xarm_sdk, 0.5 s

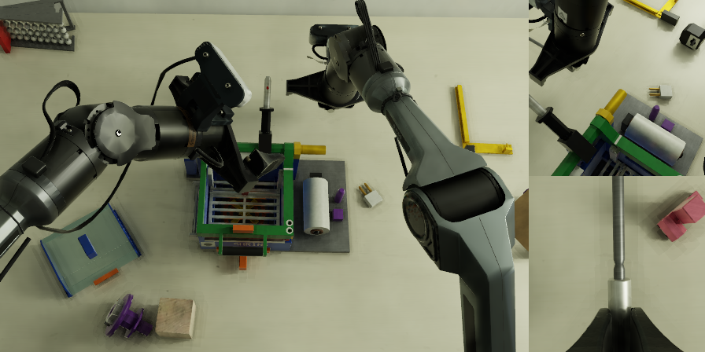R 508 -141 61, 25 -1 -97, 0 -100 0, 12. L 336 -2 257, 40 -66 -64, -84 -54 3, 99. Camera 3 2 849, 42 -3 -91, 0 -100 4
right.set_servo_cartesian([507.7, -140.5, 60.5, 179.7, -14.4, -0.1])
right.set_gripper_position(98)
left.set_servo_cartesian([336.2, -2.3, 257.3, 177.4, -50.2, -55.5])
left.set_gripper_position(840)

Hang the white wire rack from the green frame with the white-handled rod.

right.set_servo_cartesian([462.8, -126.7, 124.5, 187.0, -15.2, 17.2])
right.set_gripper_position(0)
left.set_servo_cartesian([336.2, -2.4, 257.2, 177.5, -50.2, -55.6])
left.set_gripper_position(850)
